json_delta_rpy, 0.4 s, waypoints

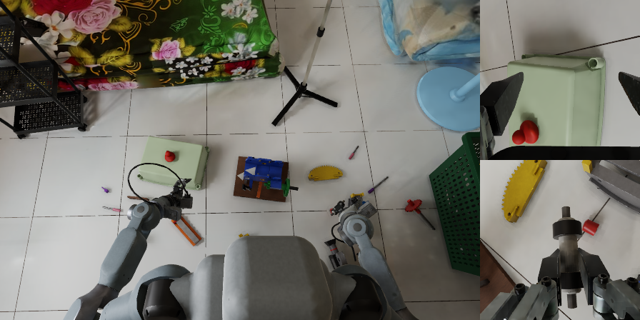R 297 -361 194, 39 -8 -92, -72 -64 -25, 17. L 381 260 189, 53 -37 -76, -80 10 -60, 85. Camera 59 51 1515, 32 0 -95, 0 -100 0

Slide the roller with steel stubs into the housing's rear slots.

{"right": {"position": {"x": 73.8, "y": 90.9, "z": 19.0}, "rotation": {"roll": -5.3, "pitch": -0.9, "yaw": 18.2}, "grip": 0.03}, "left": {"position": {"x": -1.6, "y": 6.0, "z": -1.9}, "rotation": {"roll": 0.2, "pitch": 0.3, "yaw": 0.2}, "grip": 0.84}}
